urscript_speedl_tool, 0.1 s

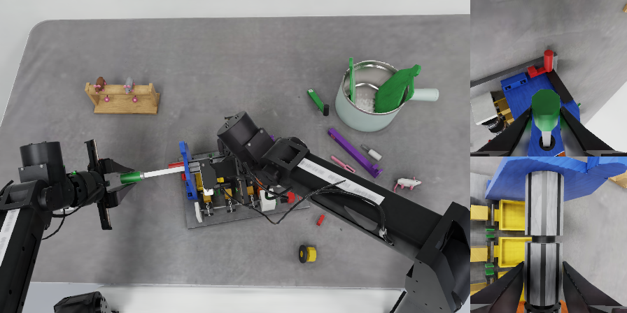R -41 728 320, -40 84 37, -15 -46 87, 30. L -240 724 283, 50 74 45, -16 -44 88, 20. Camera 866, -3 91 41, 100 3 0

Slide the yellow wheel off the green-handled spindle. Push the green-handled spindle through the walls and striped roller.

speedl(in_tool([0.005, -0.001, 0.000, 0.00, 0.00, 0.00]), a=5) # right
rq_move(255) # right
speedl(in_tool([-0.015, -0.005, 0.012, 0.00, 0.00, 0.00]), a=5) # left
rq_move(255) # left
